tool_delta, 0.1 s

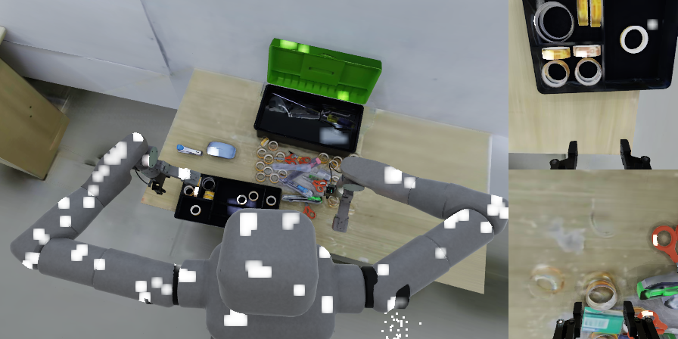R 270 1169 311, -1 100 0, -98 -1 20, 45. L -324 1103 346, 1 100 0, -20 0 -98, 47. Camera 1211, -1 94 33, 100 2 0

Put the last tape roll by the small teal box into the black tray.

R498499500500500501501 L492496498500500500501
